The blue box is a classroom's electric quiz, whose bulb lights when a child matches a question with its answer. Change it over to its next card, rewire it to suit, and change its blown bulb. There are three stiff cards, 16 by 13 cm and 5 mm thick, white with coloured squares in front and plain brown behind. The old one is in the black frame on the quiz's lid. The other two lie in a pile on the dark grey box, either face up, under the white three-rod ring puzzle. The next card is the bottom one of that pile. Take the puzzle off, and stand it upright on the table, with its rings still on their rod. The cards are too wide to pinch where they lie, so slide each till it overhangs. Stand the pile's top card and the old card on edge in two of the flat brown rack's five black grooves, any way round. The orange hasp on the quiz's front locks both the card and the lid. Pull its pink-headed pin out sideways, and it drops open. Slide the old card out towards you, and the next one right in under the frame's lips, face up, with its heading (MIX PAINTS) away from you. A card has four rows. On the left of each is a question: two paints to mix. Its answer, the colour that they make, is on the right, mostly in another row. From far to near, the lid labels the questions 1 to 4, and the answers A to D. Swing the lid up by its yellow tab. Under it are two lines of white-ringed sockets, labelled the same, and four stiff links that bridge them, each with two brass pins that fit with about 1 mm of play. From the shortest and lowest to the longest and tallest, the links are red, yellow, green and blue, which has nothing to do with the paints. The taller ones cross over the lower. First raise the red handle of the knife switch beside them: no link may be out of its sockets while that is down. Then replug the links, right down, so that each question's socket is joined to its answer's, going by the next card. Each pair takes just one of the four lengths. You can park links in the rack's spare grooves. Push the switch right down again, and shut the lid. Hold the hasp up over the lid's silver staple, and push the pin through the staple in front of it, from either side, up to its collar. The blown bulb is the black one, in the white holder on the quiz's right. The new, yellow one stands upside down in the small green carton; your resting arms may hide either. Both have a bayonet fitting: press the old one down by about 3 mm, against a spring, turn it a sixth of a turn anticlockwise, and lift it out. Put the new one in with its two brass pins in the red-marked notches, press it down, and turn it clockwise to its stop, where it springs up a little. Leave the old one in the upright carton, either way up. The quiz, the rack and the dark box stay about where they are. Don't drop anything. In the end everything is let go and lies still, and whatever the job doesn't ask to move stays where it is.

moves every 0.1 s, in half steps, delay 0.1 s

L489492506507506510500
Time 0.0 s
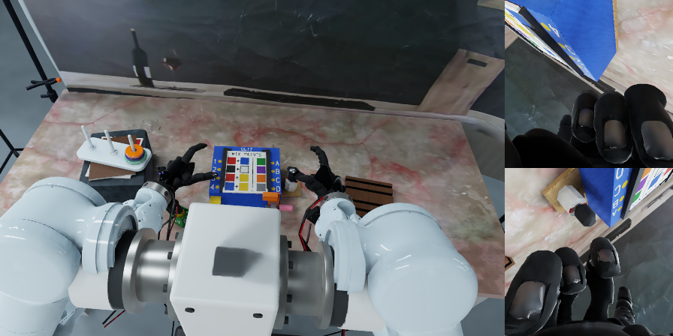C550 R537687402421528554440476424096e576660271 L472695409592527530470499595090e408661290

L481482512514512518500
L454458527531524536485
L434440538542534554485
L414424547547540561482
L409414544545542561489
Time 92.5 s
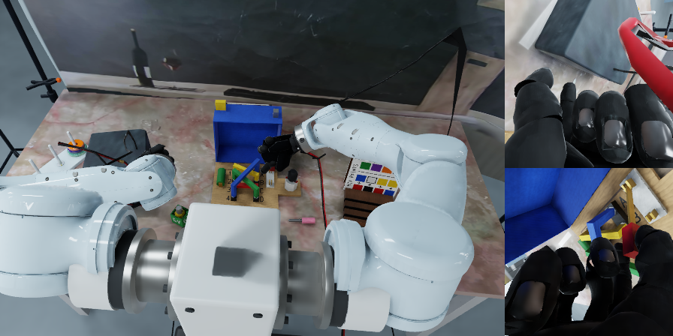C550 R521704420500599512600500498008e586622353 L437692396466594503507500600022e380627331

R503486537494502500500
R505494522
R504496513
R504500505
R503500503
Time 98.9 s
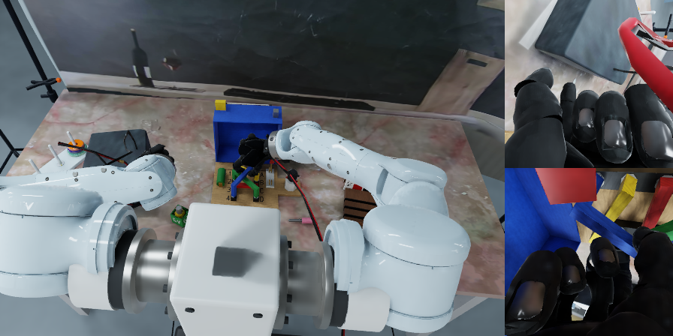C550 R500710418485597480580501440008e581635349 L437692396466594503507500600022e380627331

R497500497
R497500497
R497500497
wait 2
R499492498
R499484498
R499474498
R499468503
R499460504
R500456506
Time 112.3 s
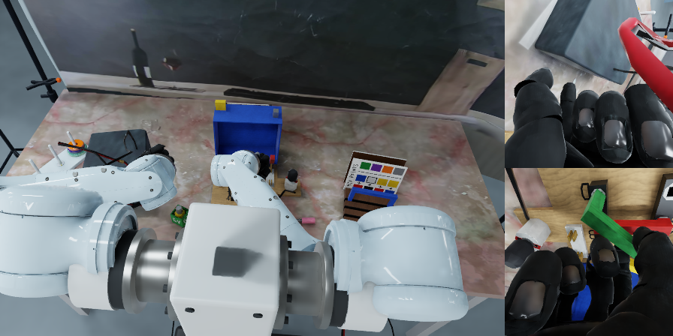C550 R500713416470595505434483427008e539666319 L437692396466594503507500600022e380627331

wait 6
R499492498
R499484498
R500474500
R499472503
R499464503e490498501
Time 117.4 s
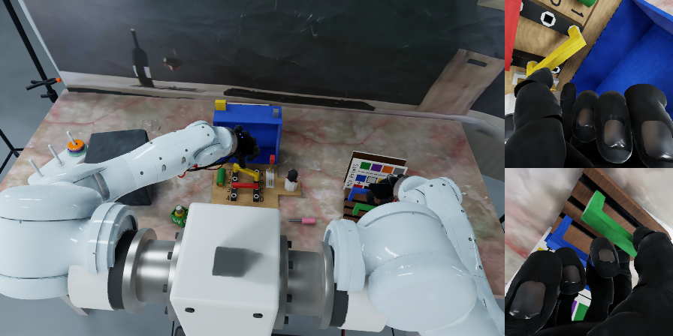C550 R593710388472594482483476404008e597651283 L502708427523597488545500589022e415646352

R502512499
R500516500
R498518501
R498518501
R498518501
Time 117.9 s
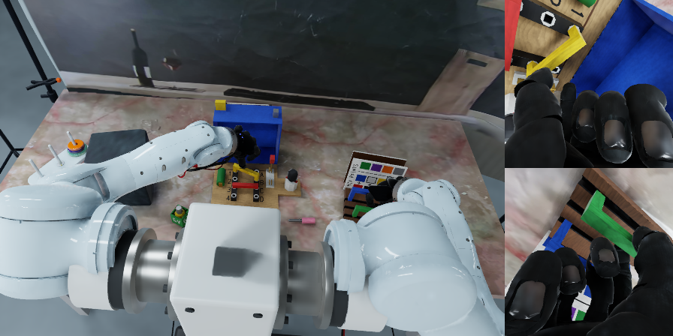C550 R593713388473594482483476404008e596652283 L502708427523597488545500589022e415646352

R498512501
R498504501
hold
hold
R498502501500500500521 L500516500
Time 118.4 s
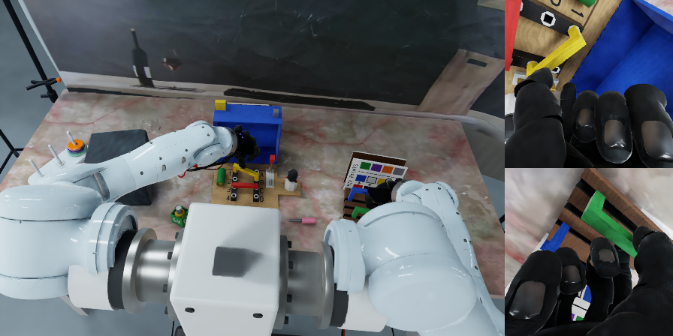C550 R593715388473594481483476404008e596652283 L502708427523597488545500589023e415646352

R498502501500500500521 L499532498
R498502501500500500511 L501544496
L502548493
R498484501 L503536495
R500466500 L503528495
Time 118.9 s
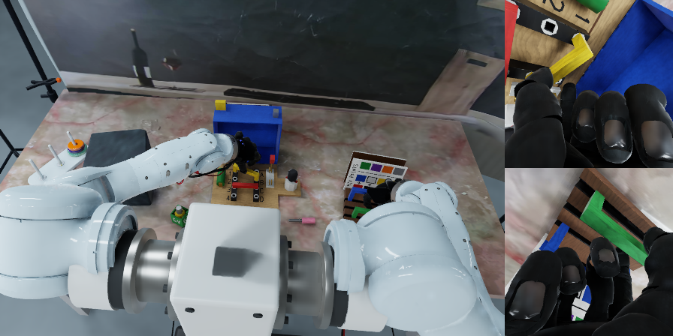C550 R593715388473594481483476404022e596652283 L502715427523597489545499589023e417648351

R503456501 L501512497
R504458501 L501506496
R502474499 L499502498497500499483
R502490499 L499502498497500499483
L499502498498500501494
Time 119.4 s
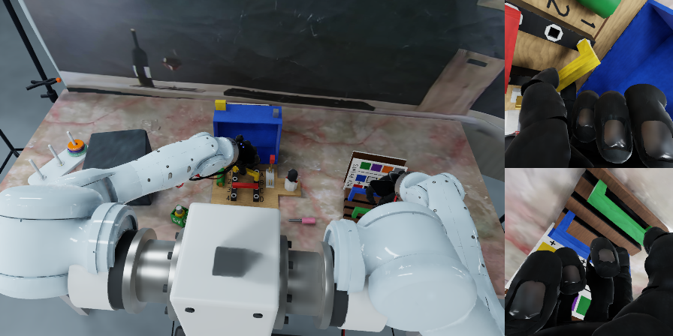C550 R593707389472594482483477404022e597651283 L502717427523597489545500589014e418648351

hold
hold
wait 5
L498492501
L498484501
L500474500
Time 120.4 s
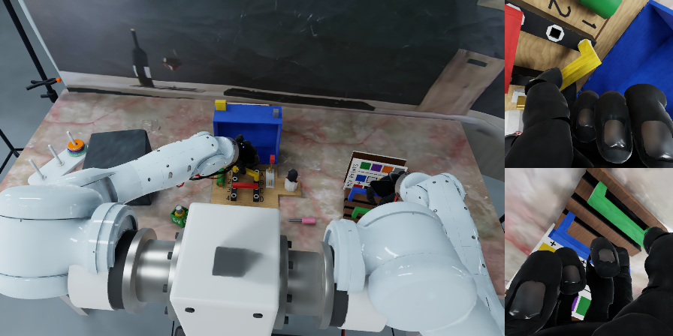C550 R593707388473594481483476404022e597651283 L502717427523597488545501589009e418648351

L500470500
L501466502
L501462504
L501472504
L501486502
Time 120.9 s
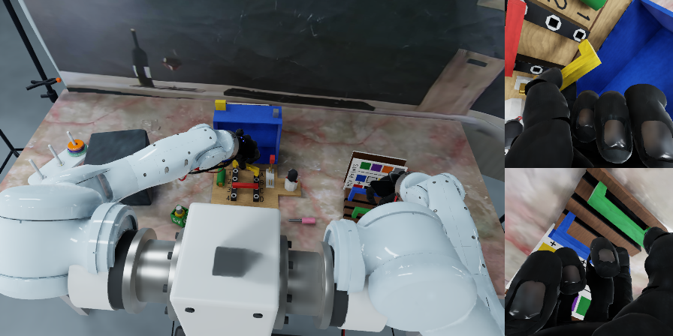C550 R593707388473594481483476404022e597651283 L502710427522597487545501589009e416647351

hold
hold
hold
R483486506497500505500 L486486496506496506500
R464472512494502508500 L473472494513494513500
R427444528491502511500 L449444491523496518500
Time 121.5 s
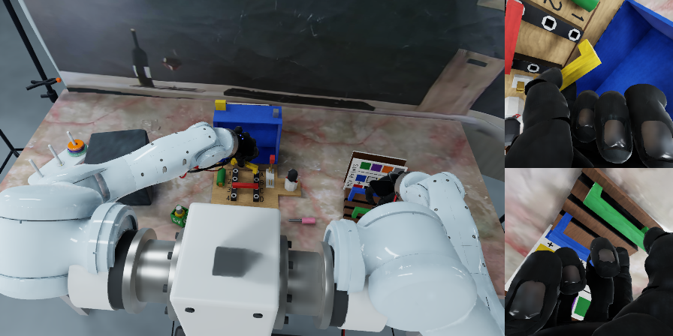C550 R592707388471594480483474405022e597651283 L501708427521597489544500590009e415646351

R395430534488502514500 L427422490528498521500
R374426540490500509500 L414410500525504511500
R369434538492500502500 L413410511521512500500
R360446535494498494500 L407432526509514489500
R357456531496496489500e468512596 L409456529496516482500
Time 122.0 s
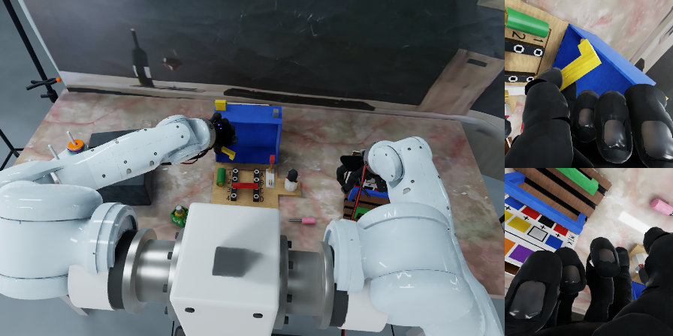C550 R566692395465589471480462409022e593656300 L482689427513599508547487587009e397638346

R350472530499492484500e460506599 L430514523481504485500
R350488530501492477500 L450564514469492489500
R346508531507488475500 L483574499473490494500
R352524531510484474500 L495558497480490498500
R365550531515480476500e430504556 L505530496489496499500
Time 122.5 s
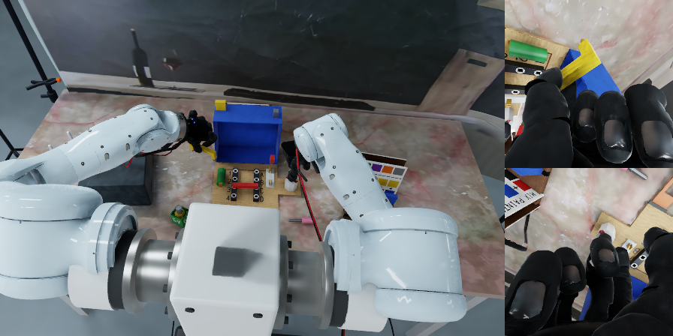C550 R531688403484594471477468408022e579659321 L470696430523597491546497589009e392634343

R371566535521478481500e433506540 L501512497
R391584539529476484500
R400594541532474490500
R433582528525480494500
R456566514516484499500
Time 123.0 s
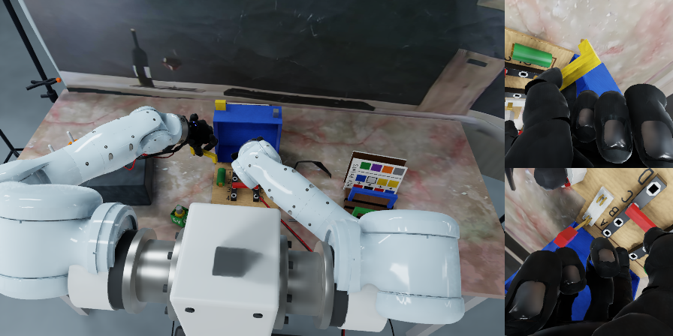C550 R503705414500600494492494400022e565661328 L470699429523596488545500589009e393636344

R482532510508492499500
R494514500
R496500499
R496500499
R496500499
R496500499
R496500501
hold
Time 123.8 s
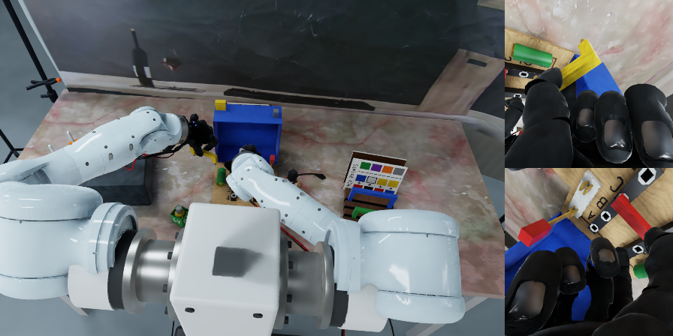C550 R500711415500600500497500400022e563662327 L470699429523596488545500589009e393636344

hold
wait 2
R498514501
R500530500
R501542497
R503548495
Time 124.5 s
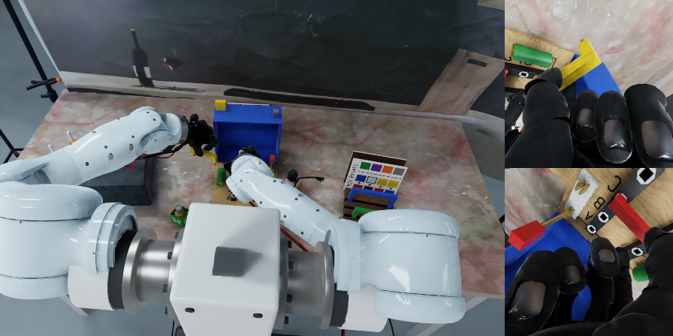C550 R499714416500600500498500400022e562662326 L470699429523597488545500589009e393636344

R501536496
R501526497
R499512498
R501506497
R499504496
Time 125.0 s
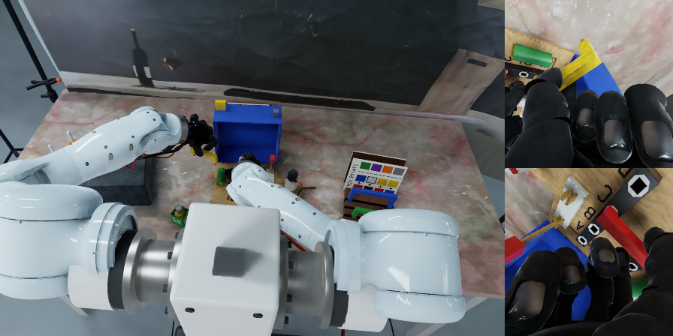C550 R500721416500600500497500400022e561663326 L470699429523597488545500589009e393636344

R499504498
R501504497
R501502497500500500482
R499502496500500500482
R499502496500500500495
hold
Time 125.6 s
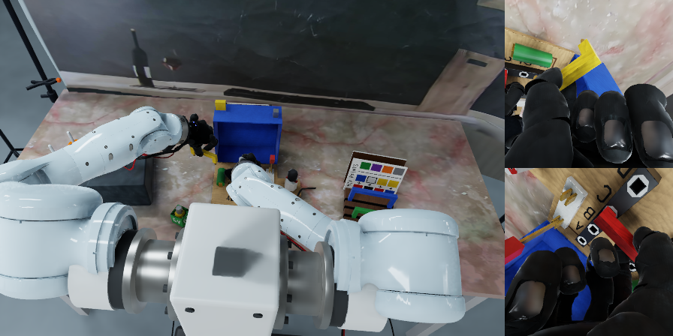C550 R499721416500600500497500400009e561663325 L470699429523597488545500589009e393636344

hold
hold
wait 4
R501494497
R502484499
R501476502
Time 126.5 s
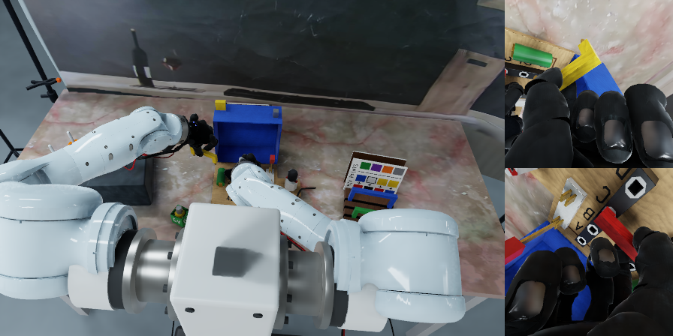C550 R499721415500600500497500400009e561663325 L470699429523597488545500589009e393636344

R501470504
R501464504
R502458508
R502468512
R502482512
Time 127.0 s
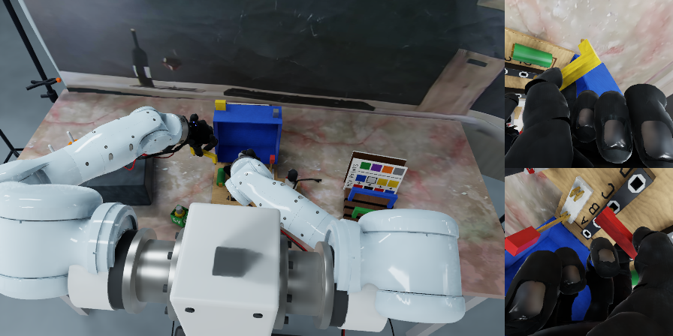C550 R499714414500600499498499400008e563663326 L470699429523597488545500589009e393636344

R505494509
R502494508
R502494508
R502494508
R502494508
R502494508
R502494508
R502496506
R501498504
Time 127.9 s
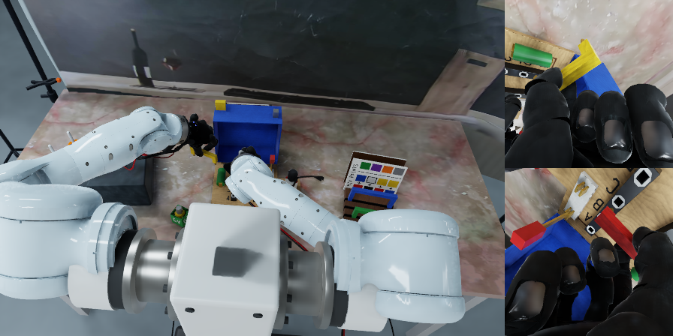C550 R499713415500600500497500400008e563662327 L470699429523597488545500589009e393636344

hold
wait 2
R500496515494500502500
R500494532488500502500
R500494546488500502500
R500502546487500500500
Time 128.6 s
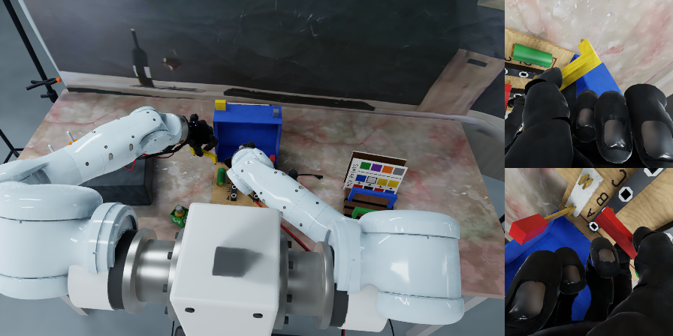C550 R499712418500600496498496400008e561661329 L470699429523597488545500589009e393636344

R502518527492500501500
R501528510
R501524497
R496512495
R494504496
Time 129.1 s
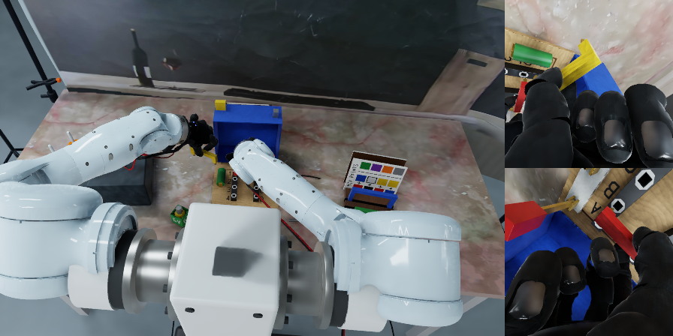C550 R500716424499600490498490400008e558659334 L470699429523597488545500589009e393636344

R496504495
R496504495
R496504495
R496504495
R496504495
R496504495
R497502497
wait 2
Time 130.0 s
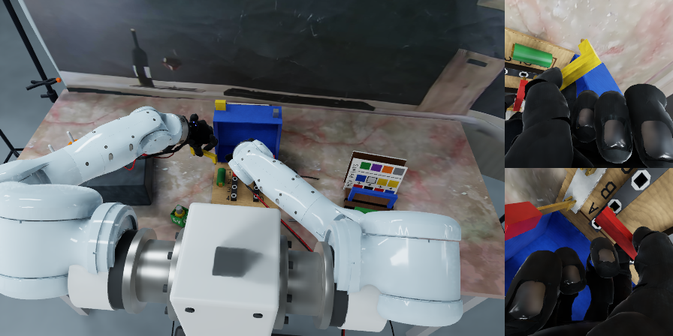C550 R499716424499599490498490401008e557659334 L470699429523597488545500589009e393636344

hold
R499500498492502501500
R501500497481506500500
R504496505487506500500
R505492509
R503504503
R503510503
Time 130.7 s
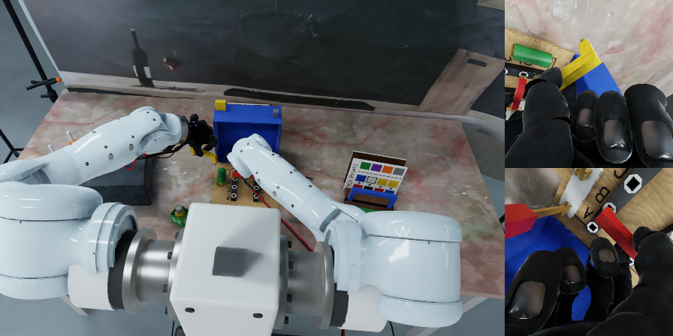C550 R499717423498598482496482402008e555658336 L470699429523597488545500589009e393636344

R503514503
R503516501
R502518499
R501518497
R501512497
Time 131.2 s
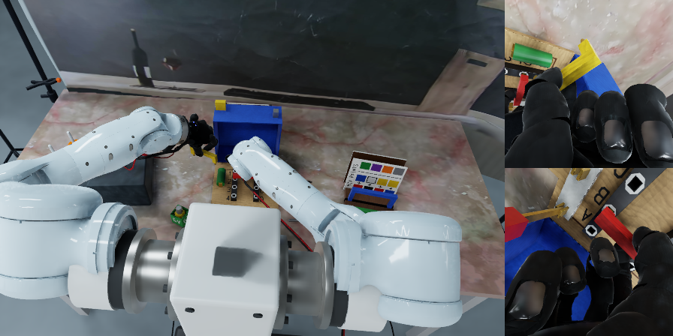C550 R499720424498598482495482402008e554658336 L470699429523597488545500589009e393636344

R501506497
hold
hold
hold
R500502500500500500521
R500502500500500500521
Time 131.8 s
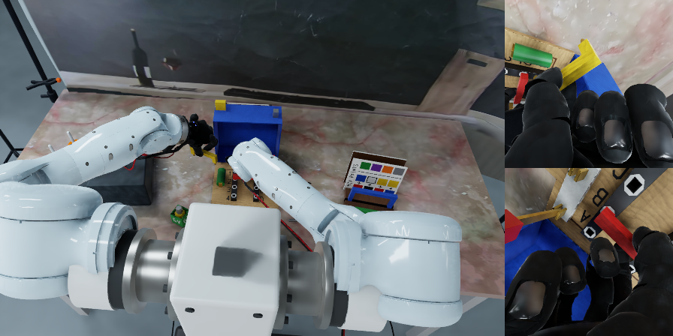C550 R499721424498598482495482402010e554658336 L470699429523597488545500589009e393636344

R500500500500500500511
R499496503
R499496503
R499496503
R499496503
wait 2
R501474502
R501452502
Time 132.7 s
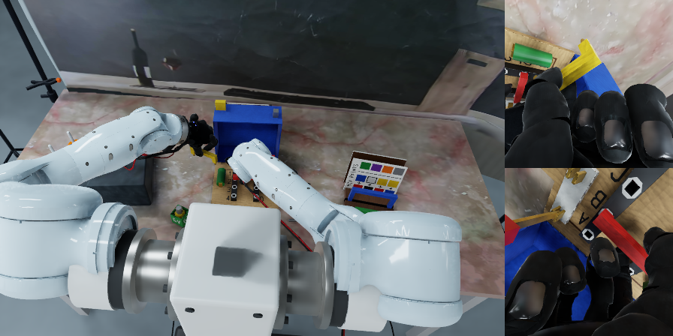C550 R499721423498598482495482402022e555658335 L470699429523597488545500589009e393635344

R518416496503502501500 L498478501514500506500
R534392487503506501500 L496454499527500512500
R557382475504510505500 L507430489552492519500
R571386465502512508500 L519420481574486522500
R598408458502514508500 L566472456564472504500
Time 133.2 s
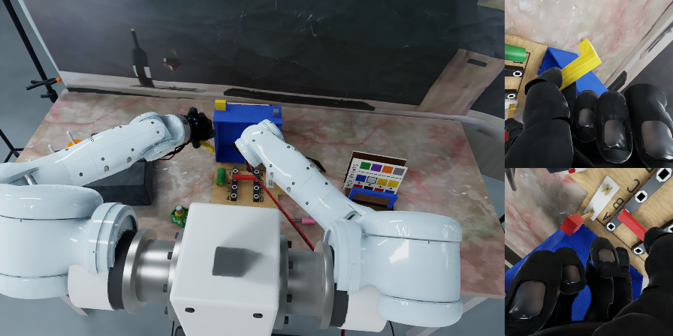C550 R505701420496598482492482402022e562658335 L468690431513598511542484589009e390634341

R609426454504512507500 L594528445550458486500
R626460449504510505500 L615582433510448472500
R630480448504508505500 L614602436478444459500
R637504448503508503500 L599586447457444457500e651590474
R636516452504506501500 L583572452441446460500e644568470
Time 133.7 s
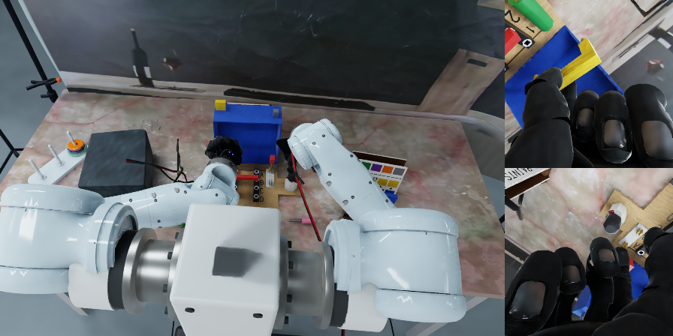C550 R536686406488598485483483403022e586655318 L490698419510591540495460592009e412655338

R636532452504506499500 L562552463440452465500
R636540454505504496500 L548540472447460471500
R636550454506502494500 L524538488470478485500
R635552455508502491500 L511538501489492493500e540516468
R635558455508502487500 L498530501e528518462
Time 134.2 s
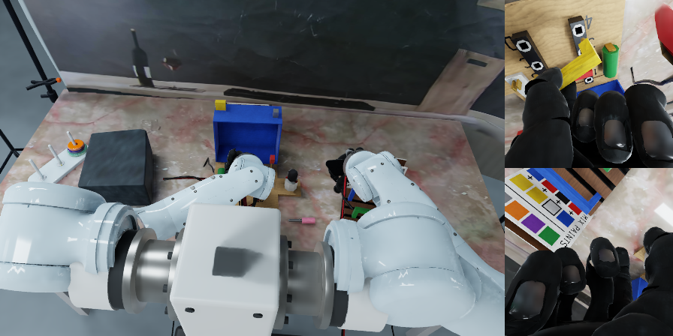C550 R568695396489599492480489403022e605644293 L502710412524597508461502592009e436663335

R633558457510502484500 L498516494
R605546466508502485500e524444458
R578532475506500487500e517458476
R538514488504498492500 Le512506486
R519506494 Le512506486
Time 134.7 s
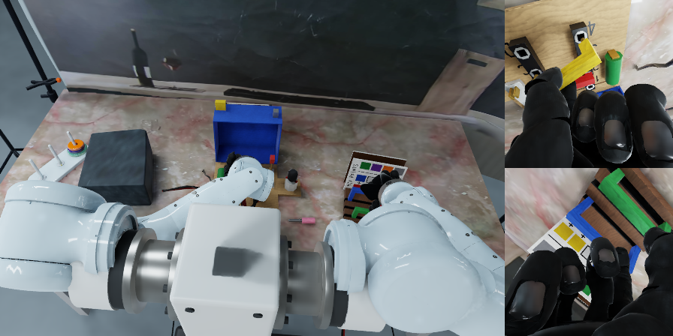C550 R592705388499600500479500402022e612631280 L502713412524597507460504592009e439665331

R504498501 L501502497
R504498501
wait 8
L501500502500498500500
hold
Le506502494
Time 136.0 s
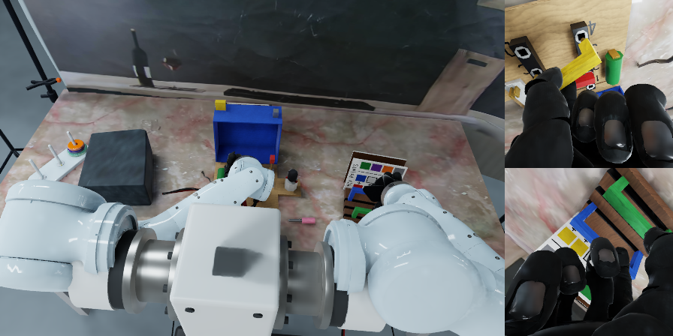C550 R593705388500600500479500402022e612630280 L502713412525597507460504592008e440666329

L498506501e509504489
L499514498
L497518499
L498518501
L500518500
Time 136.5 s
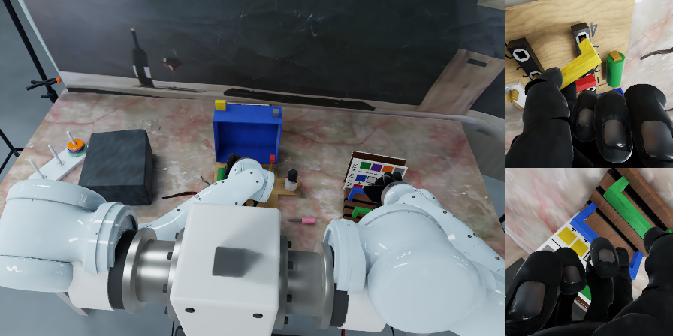C550 R593705388500600500479500402022e612630280 L502715412525597507460504591008e442666327

L500520500e513504483
L499518496e513504483
L498514492
L499504496
L499504496
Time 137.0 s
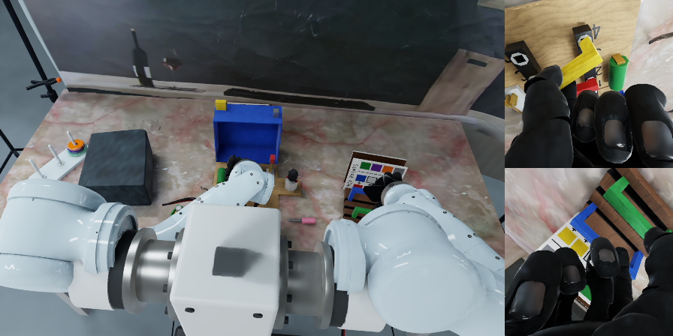C550 R593705388500600500479500402022e612630280 L502717413525597507460503591007e444667325

L499504496
L499504496
L499504498
L499504498
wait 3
R500516500496502501500 L499502498500500500522
R501532502492504502500 L499502498500500500522
R498542501494504502500 L501498502500500500511
R498542501 L500494506
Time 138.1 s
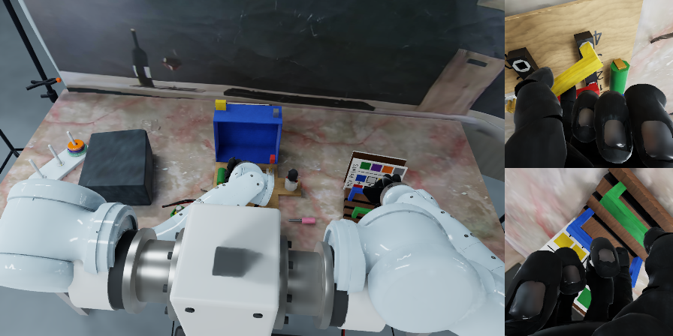C550 R594709388500600497478497403022e611632281 L502718411525597506459505591022e444667325

R496534499 L500476506
R496524499 L502460506e503500497
R496510501 L501448510e504500499
R496504501 L504450507
R497500503501500502482 L502466508
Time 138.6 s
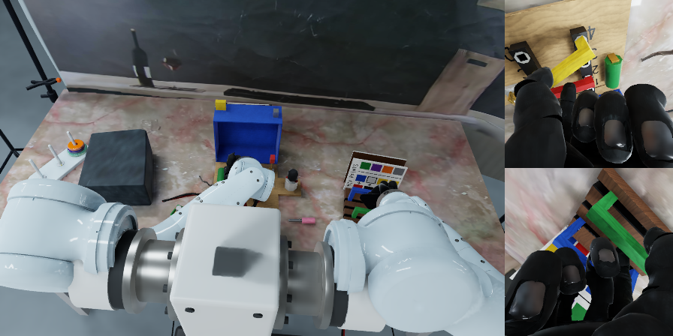C550 R594715388499600496477496403022e609636282 L502714411524597505459505591022e444667325

R496500501501500502482 L503480510
R496500501500500500495 L501490508
L501490508
R496500501 L500492506
R496500501 L501496504
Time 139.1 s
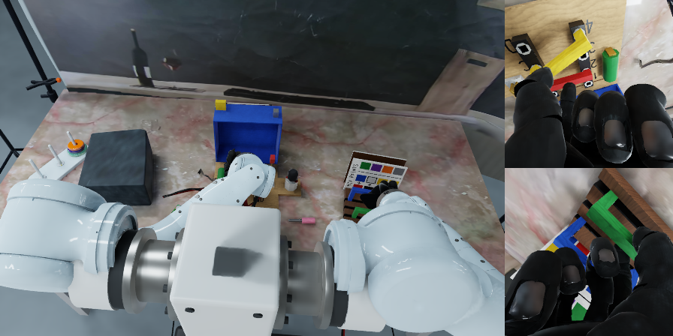C550 R594715388500600497477497403008e609636282 L502710412525597506459505591022e444667325

R496500501
R496500501
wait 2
R497492499
R497482499
R502474499
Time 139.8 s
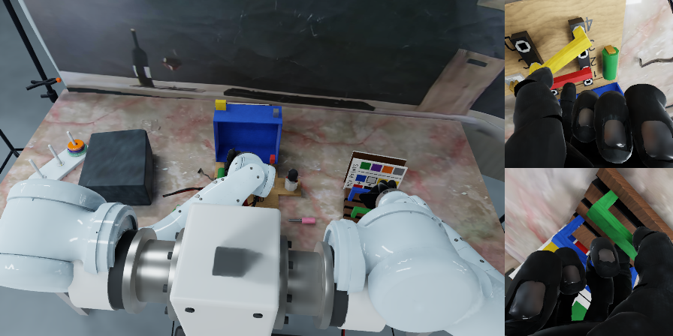C550 R593714388499600497477497403008e609636282 L502710412525597507459504591022e444667326

R504472501
R504468501
R504464499
R504476499
R502490499
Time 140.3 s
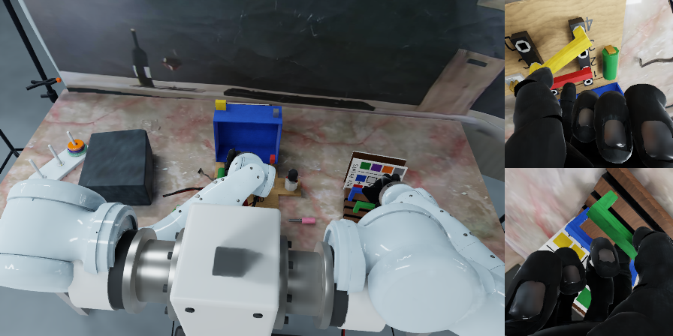C550 R593708388499600497477496403008e611632281 L502710412525597507459504591022e444667326

hold
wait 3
R482490504497498505500 L480492496499504498500
R461480508495496510500 L460484492499508498500
R416462519494490514500 L413484484506518498500
R383452523495488516500 L383486475510528497500
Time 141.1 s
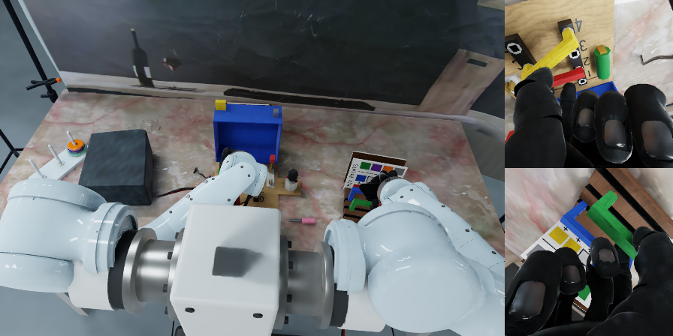C550 R588704389495600493479492403008e611633283 L497707411526596506464504593022e436667323

R361448526497488516500 L362504463518538503500
R359452526498488513500 L368516454526546508500
R356456528499484511500 L403524445517538513500
R357458527499484509500 L439520446509526516500
R356464528500482506500 L479508469504514507500
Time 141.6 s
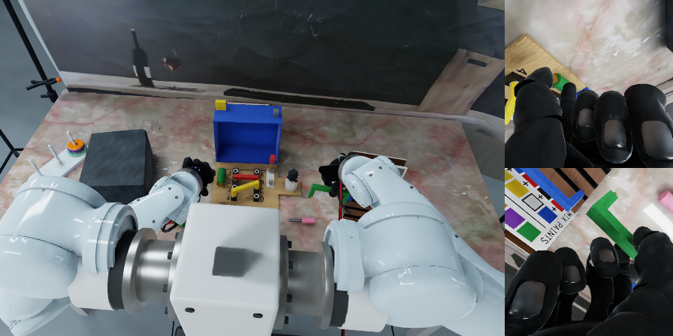C550 R556694394485598488490486402008e604645295 L470709403525596513496488599022e404660307

R355468532501478504500 L491506486
R355476534503474501500 L501500496
R359484539502472499500
R364500548503464497500
R367510558506456494500
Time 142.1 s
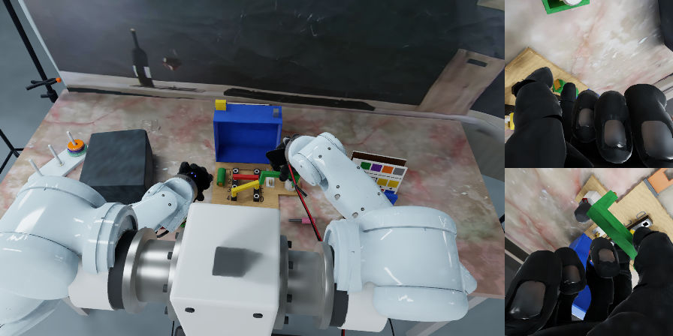C550 R521688402486598485511487401008e588656316 L469709400523596513501487599022e400658305

R394540574511442488500
R414562586514430485500
R466580578512438484500
R496580566508448487500
R512570538503472491500
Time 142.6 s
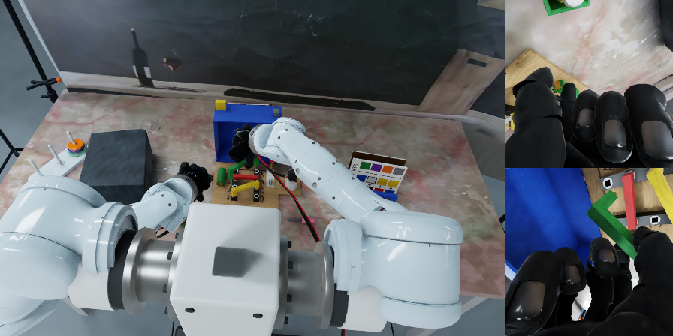C550 R499700420501600493559494420008e575653335 L469709400523596513501487599022e399658304

R507554515501492496500
R500530500
R497512499
hold
hold
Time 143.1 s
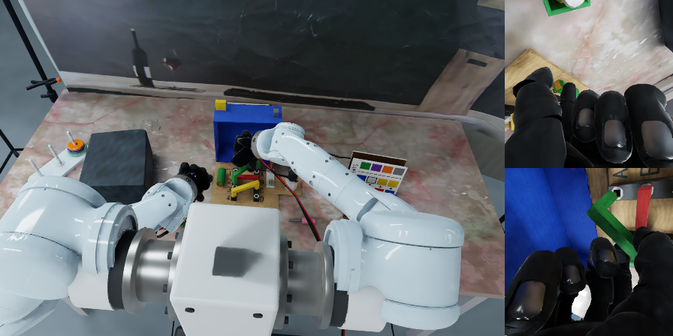C550 R501709423505600495565493424008e574651339 L469709400523596512501487599022e399658304

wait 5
R502500499
R504500499497500499500
R504500499
hold
R501504502
R501510502
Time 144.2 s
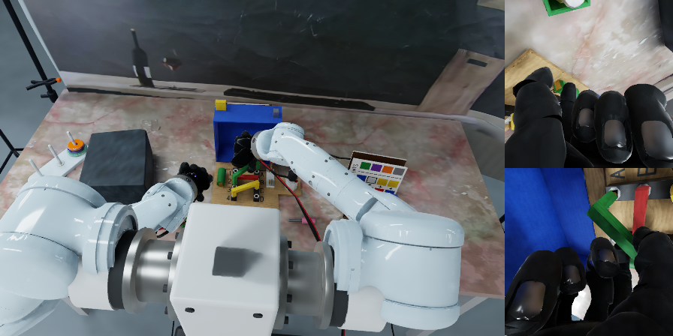C550 R501710423505600494565492424008e573651339 L469709400523596512501487599022e399658304

R501514502
R500516500
R500516500
R500518500
R501512497
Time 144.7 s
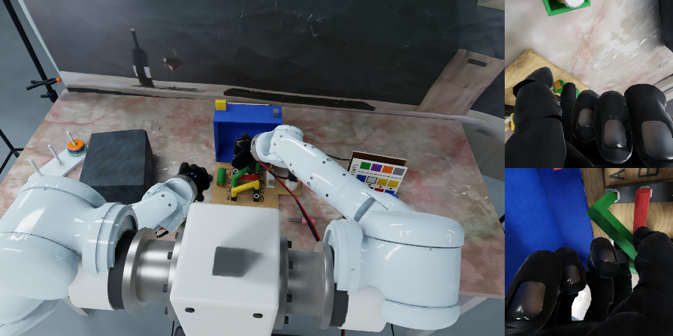C550 R501712423505600494565492424008e572651339 L469709400523596512501487599022e399658304

R501506497
hold
hold
hold
R502502499500500500521
R500502500500500500521
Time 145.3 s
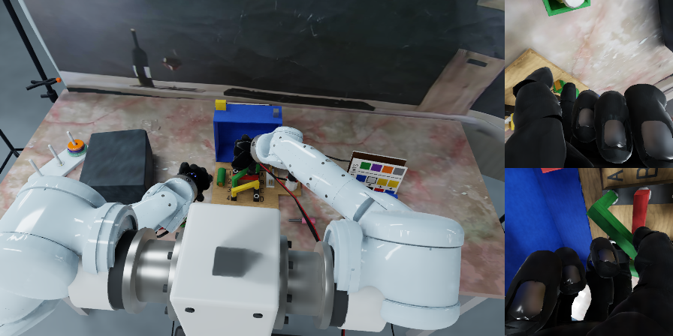C550 R501713423505600494565492424010e572651339 L469709400523596512501487599022e399658304

R500500500500500500510
hold
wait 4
R502478499
R501456497
R527436479509508495500
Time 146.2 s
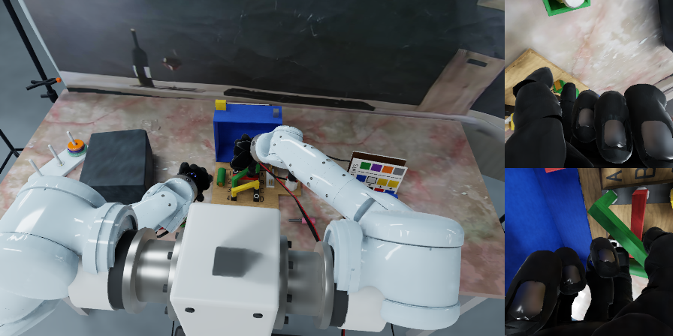C550 R501711423506600493565491424021e574651338 L469709400523596512501487599022e399658304

R554432458516514491500
R583442438515520487500
R600448432516526484500
R618456443513530481500
R621464451510530480500
